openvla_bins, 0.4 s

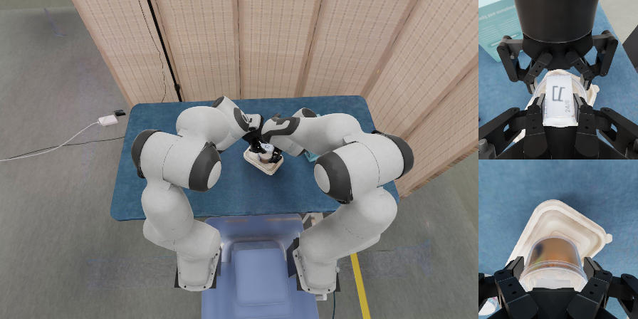R 151 -29 1227, -33 42 85, -13 87 -48, 76. L 112 -58 1189, 60 48 64, -19 86 -47, 35. Camera 1179, -2 -48 -88

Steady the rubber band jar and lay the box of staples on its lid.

128 128 128 127 128 128 108 128 127 127 128 128 128 161
